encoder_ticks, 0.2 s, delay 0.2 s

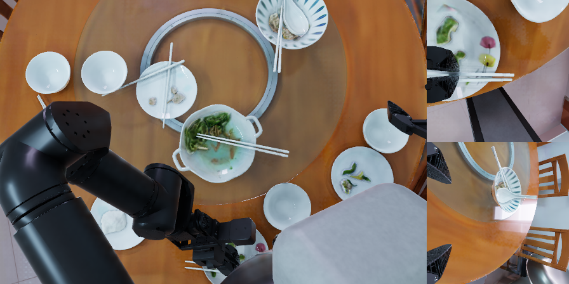R joints 18 -7 -29 -152 18 70 61, 377 -343 215, 79 21 -58, 26 -97 0, 92. L joints 78 154 17 -135 70 5 -2, 35 83 50, -49 -42 -76, -87 23 44, 4. Camera 169 123 1002, 19 -3 -98, -14 -99 0
2257,1974,1723,315,2254,2839,2737,92,2931,3804,2242,517,2841,2104,2023,4

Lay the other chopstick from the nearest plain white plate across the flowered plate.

2257,1974,1723,315,2254,2839,2737,92,2936,3806,2240,519,2841,2104,2025,14
